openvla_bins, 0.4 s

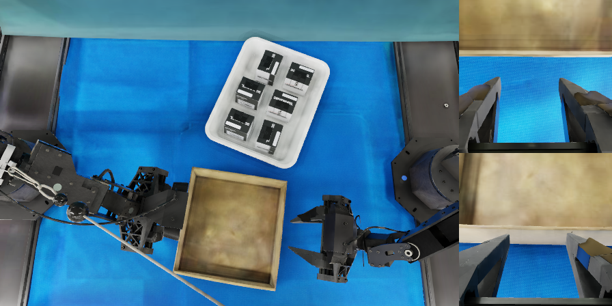R 132 162 685, -75 7 66, 14 -95 26, 45. L -121 123 693, 40 30 87, -15 95 -26, 45. Camera 800, 1 -28 -96

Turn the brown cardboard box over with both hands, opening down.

123 138 166 128 128 129 159 134 139 164 128 129 128 159
